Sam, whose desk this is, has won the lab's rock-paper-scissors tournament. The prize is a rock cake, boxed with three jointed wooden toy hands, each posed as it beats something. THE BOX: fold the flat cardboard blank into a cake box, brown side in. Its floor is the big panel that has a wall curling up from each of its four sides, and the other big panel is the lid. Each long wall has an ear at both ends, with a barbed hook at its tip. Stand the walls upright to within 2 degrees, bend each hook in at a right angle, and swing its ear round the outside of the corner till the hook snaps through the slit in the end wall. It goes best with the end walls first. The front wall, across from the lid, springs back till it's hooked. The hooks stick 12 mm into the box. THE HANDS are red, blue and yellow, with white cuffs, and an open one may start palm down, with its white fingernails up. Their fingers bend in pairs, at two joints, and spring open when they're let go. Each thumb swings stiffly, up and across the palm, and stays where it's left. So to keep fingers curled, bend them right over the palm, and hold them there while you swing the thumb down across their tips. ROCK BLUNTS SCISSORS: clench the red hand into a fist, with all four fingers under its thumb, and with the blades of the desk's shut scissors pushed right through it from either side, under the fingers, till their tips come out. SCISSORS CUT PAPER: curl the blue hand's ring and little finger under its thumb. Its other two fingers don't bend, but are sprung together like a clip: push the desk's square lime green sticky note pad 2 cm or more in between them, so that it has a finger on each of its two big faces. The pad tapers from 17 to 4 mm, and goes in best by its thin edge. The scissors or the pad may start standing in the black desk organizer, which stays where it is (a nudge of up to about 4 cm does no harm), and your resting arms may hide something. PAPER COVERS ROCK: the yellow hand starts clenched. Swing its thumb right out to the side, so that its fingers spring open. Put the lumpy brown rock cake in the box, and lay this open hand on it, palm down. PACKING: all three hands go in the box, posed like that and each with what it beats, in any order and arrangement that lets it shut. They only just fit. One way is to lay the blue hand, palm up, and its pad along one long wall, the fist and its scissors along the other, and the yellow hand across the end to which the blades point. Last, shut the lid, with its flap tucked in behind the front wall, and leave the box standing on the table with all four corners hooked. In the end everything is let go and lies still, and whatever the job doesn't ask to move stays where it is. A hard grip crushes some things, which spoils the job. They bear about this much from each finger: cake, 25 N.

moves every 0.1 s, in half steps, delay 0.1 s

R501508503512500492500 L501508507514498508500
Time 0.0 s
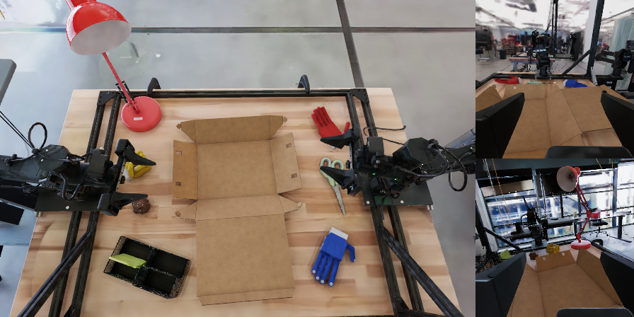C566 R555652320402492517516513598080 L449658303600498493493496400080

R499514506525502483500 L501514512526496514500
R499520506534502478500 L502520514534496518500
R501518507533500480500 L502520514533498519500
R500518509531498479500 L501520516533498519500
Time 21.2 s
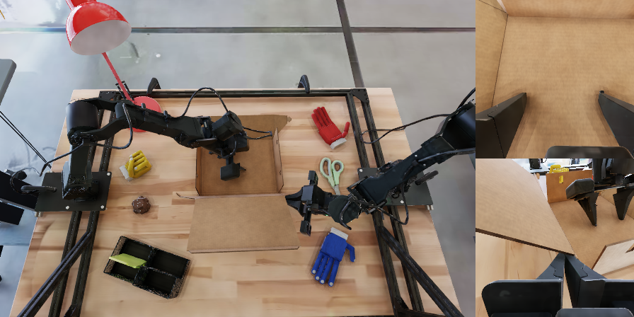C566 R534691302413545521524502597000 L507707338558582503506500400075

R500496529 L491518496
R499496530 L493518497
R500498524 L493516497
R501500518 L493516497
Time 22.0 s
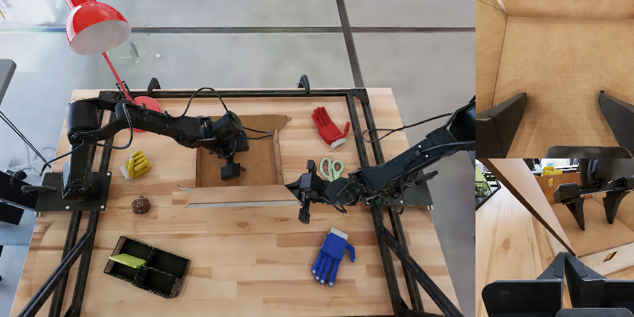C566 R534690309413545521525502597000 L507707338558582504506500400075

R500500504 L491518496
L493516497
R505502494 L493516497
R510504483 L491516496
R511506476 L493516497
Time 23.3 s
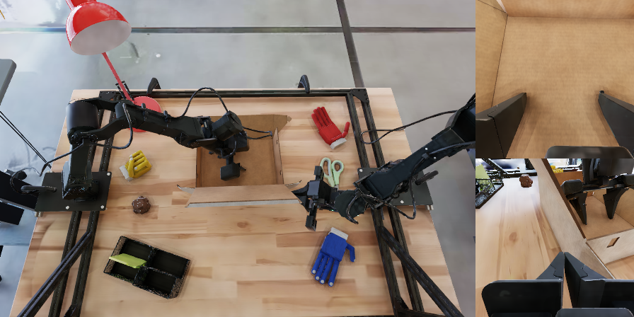C566 R538690304413545523526500597000 L507707339558582504506500400075

R512494497 L491516496
R512496497 L493516497
R510496498 L491518496
R510496498 L493516497
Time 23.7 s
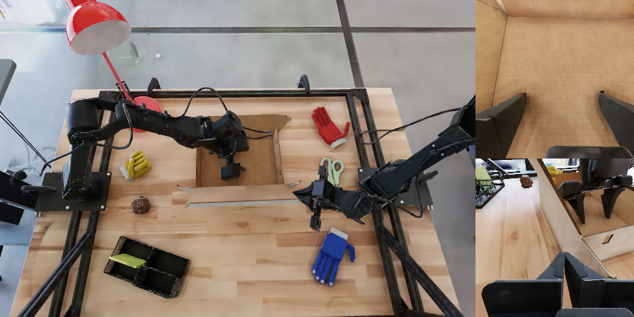C566 R541688304413544523526500597000 L507707339558582504506500400075

R507494499 L493516497
R508496497 L491516496
R510496498 L491516496
R510496498 L493516497
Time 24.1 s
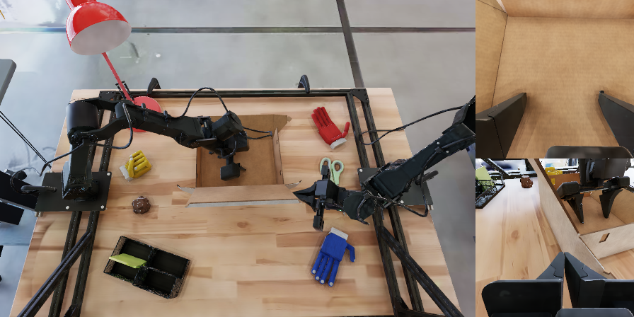C566 R543687304413544523526500597000 L507707339558582504506500400075

R509498500 L493516497
R508496497 L493516497
R508496497 L491516496
R508496497 L491516496
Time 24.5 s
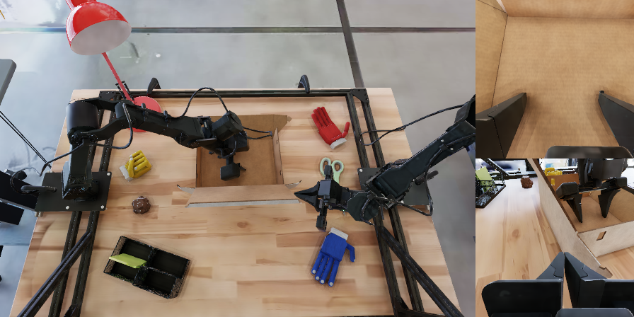C566 R544687303413544523526500597000 L507707339558582504506500400075

R507496499 L493516497
R504498500 L491518496
L493516497
L493516497
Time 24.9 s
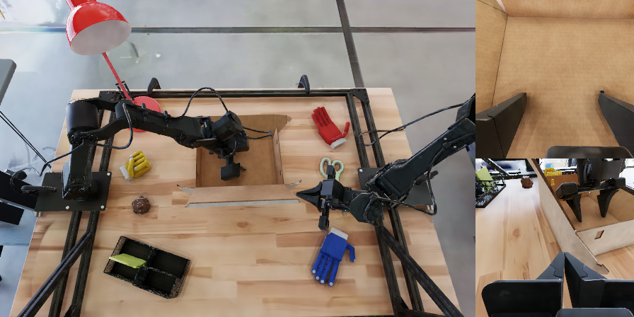C566 R545686303413545523526500597000 L507707339558582504506500400075

L493516497
L491516496
L491516496
L493516497
L493516497
L493516497
L491516496
L491516496
L493516497
L491518496
L493516497
R502492505509496491514 L493516497
R505484509516490479506 L493516497
R506482511521486472500 L491516496
R507484510520484472500 L491518496
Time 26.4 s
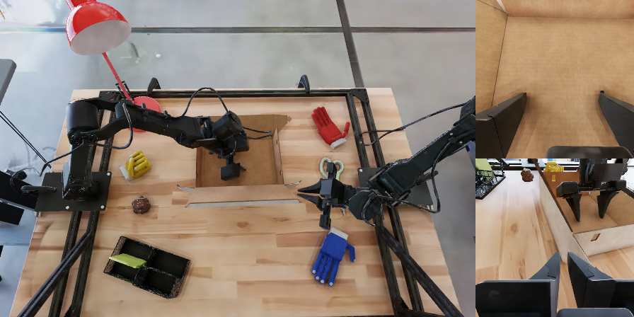C566 R546685304416549523523494597008 L507707339558582504506500400075

R506484511518482471500 L493516497
R506486511518482471505 L493516497
R506486511515482472506 L491518496
R506488511513482471505 L491516496
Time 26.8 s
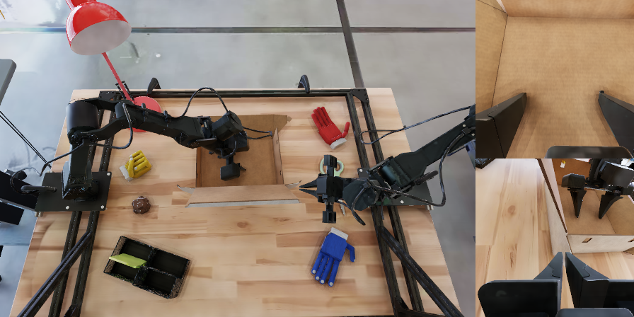C566 R547681307426564520506476597004 L507707339558582504506500400075

R508490512511478470500 L493516497
R508492512509478471500 L493516497
R508492512506476472505 L493516497
R508494512504476471505 L491516496
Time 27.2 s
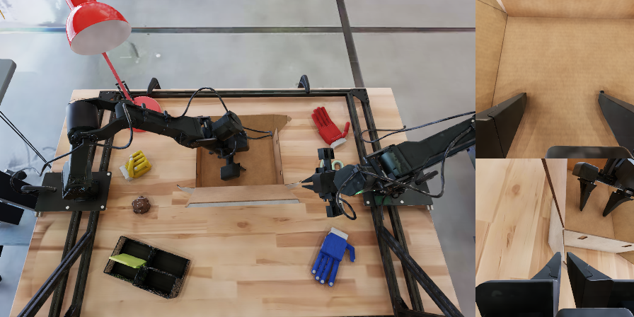C566 R548679309436575516489471595006 L507707339558582504506500400075

R508496512502474472506 L491516496
R509496513499474473500 L493516497
R509498513494472475500 L491518496
R508500512493472477500 L493516497
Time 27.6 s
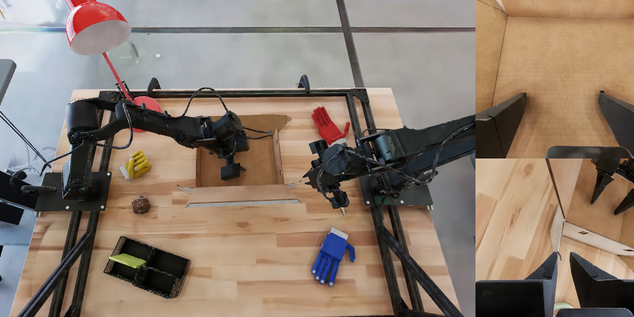C566 R550678312451587505465475590013 L507707339558582504506500400075

R505502509495482487500 L493516497
R504502506493484490500 L493516497
R505502509489482491500 L491516496
R507502510489480491500 L491516496
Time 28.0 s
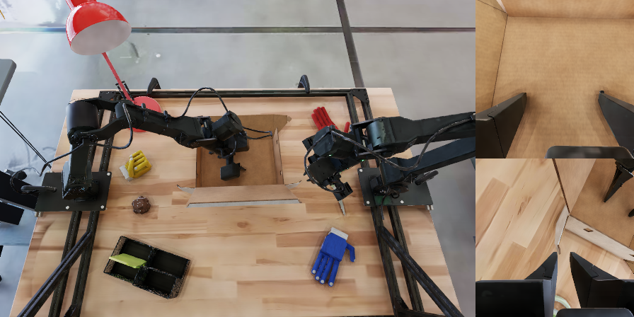C566 R551678314459591496453482587013 L507707339558582504506500400075

R505504509490484493500 L493516497
R501504507489486495500 L493516497
R504506506491488496500 L493516497
R504504506491488496500 L491516496
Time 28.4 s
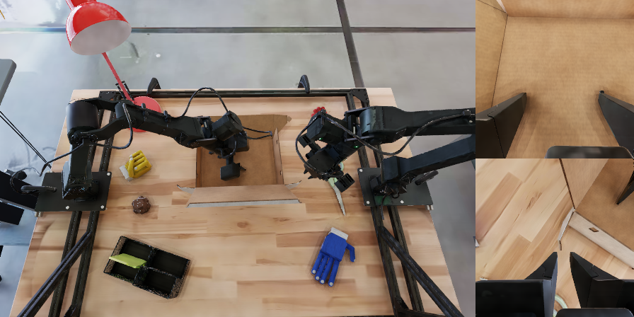C566 R552679315465592484442492581013 L507707339558582504506500400075

R504504506492490498500 L491516496
R502506505492492498500 L493516497
R503506503493492501500 L491518496
R502506505493492501500 L493516497
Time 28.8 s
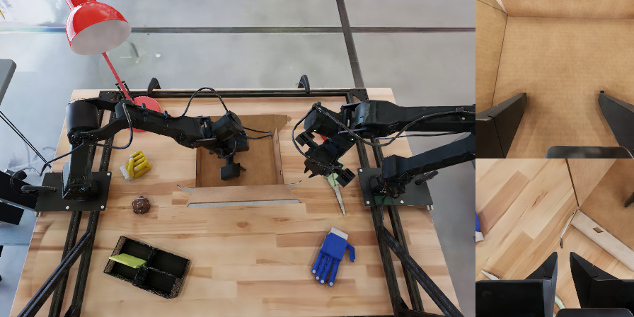C566 R553680316468591475436498577013 L507707339558582504506500400075

R502506505493492501500 L493516497
R503508503491492500500 L493516497
R503508503491492500500 L491516496
R503508503493492501500 L491518496
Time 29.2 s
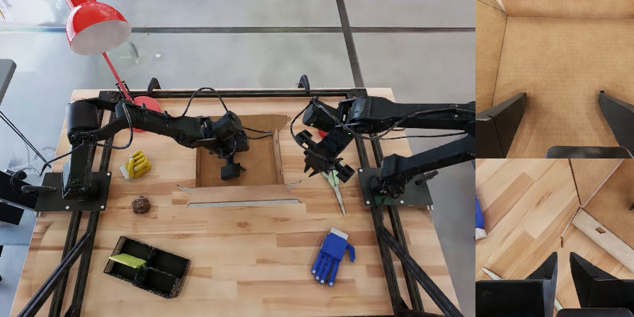C566 R553681317469590468432502573013 L507707339558582504506500400075

R501506503 L493516497
L493516497
L493516497
L491516496
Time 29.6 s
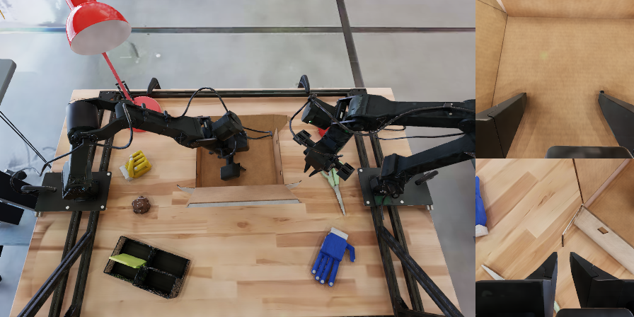C566 R553682318469589465430503571013 L507707339558582504506500400075

L491516496
L493516497
L491518496
L493516497
L493516497
L491516496
L491516496
L493516497
L491518496
L493516497
R497510497 L493516497
R494520495497498501500 L493516497
R493528492496496500500 L491516496
R492528494 L491516496
R491530491496496498500 L493516497
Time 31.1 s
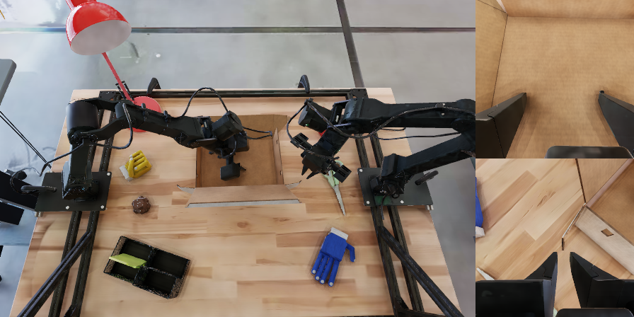C566 R552686317470588463429505570013 L507707339558582504506500400075

R490528493 L491518496
R494520495498496499500 L493516497
R494520493 L493516497
R493522490 L493516497
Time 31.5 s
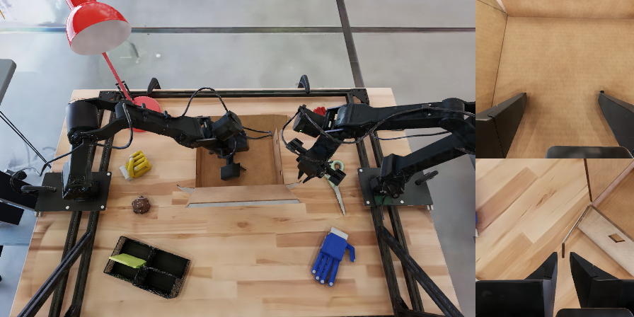C566 R550691315471588461427506568013 L507707339558582504506500400075

R494516493 L491516496
R496506498 L491516496
R500500500 L493516497
R500500500500500500487 L491518496
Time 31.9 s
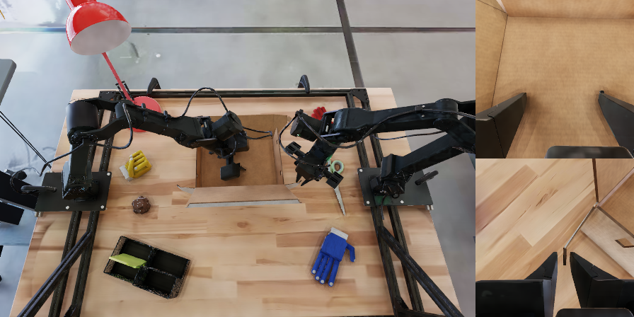C566 R549693314471587461427506568013 L507707339558582504506500400075

R500500500500502500487 L493516497
R500500500500502500495 L493516497
L493516497
L491516496
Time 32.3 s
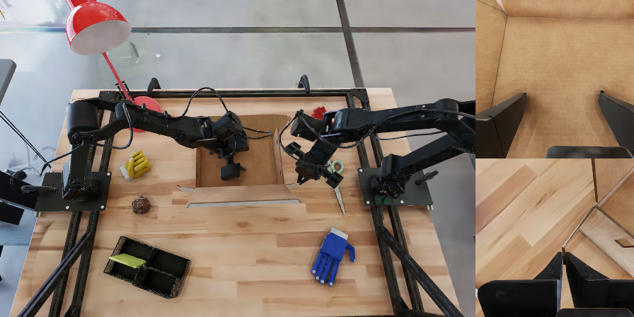C566 R549693314471587461427506568003 L507707338558582504506500400075

L491516496
R500500500499488502497 L493516497
R499500502499478502497 L493516497
R497500501499468502497 L493516497
R497500501499462502497 L491516496
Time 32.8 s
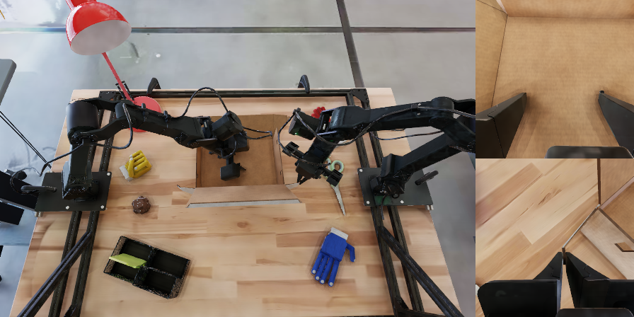C566 R549693315474587458421506561003 L507707338558582504506500400075

R496498500499460502497 L493516497
R496500500499460502497 L493516497
R496500500499462502497 L493514497
R497500501499460502497 L491516496
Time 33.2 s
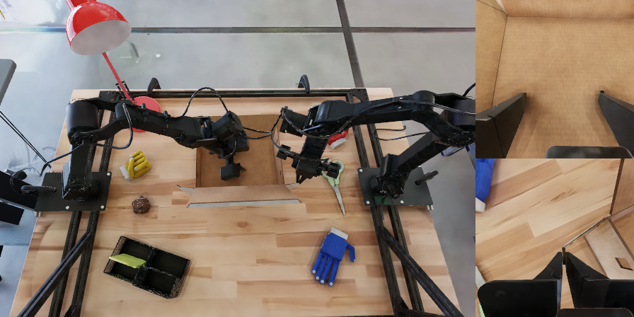C566 R548693315486587452407505537003 L507707338558582504506500400075

R497500501500460500497 L491516496
R496500500499460502497 L493516497
R494500499499460502498 L493516497
R496500500499460502498 L493516497
